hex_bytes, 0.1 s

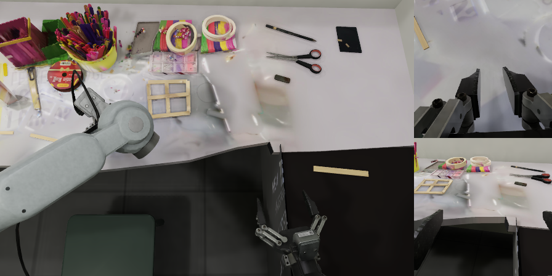R 185 702 101, -17 27 95, 98 0 17, 100. L -252 799 300, -42 85 33, 61 -1 79, 23. Camera 854, 4 95 31, 100 -4 0

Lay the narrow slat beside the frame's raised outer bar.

80080080080080080000085579582C84382477FC63
